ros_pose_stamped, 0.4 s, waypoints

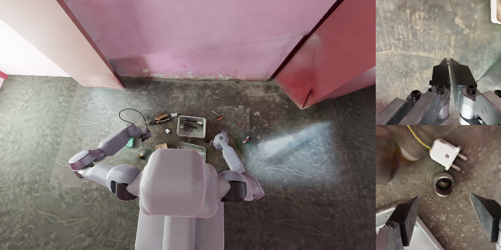R 282 -250 70, 0 0 -100, -50 -87 0, 59. L 334 333 84, 4 -16 -99, -97 -23 0, 4. Camera 40 -36 1433, 30 2 -95, 4 -100 -1
right_pose: {position: {x: 0.2817, y: -0.2499, z: 0.0704}, orientation: {x: -0.966, y: 0.258, z: -0.001, w: 0.002}}
right_gripper: {position: 0.0587}
left_pose: {position: {x: 0.3343, y: 0.3326, z: 0.0836}, orientation: {x: 0.780, y: -0.620, z: 0.068, w: 0.051}}
left_gripper: {position: 0.0042}

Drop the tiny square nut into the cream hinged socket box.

right_pose: {position: {x: 0.2815, y: -0.2500, z: 0.0703}, orientation: {x: -0.966, y: 0.257, z: -0.001, w: 0.002}}
right_gripper: {position: 0.0576}
left_pose: {position: {x: 0.2901, y: 0.2236, z: 0.0847}, orientation: {x: 0.806, y: -0.584, z: 0.079, w: 0.061}}
left_gripper: {position: 0.0000}
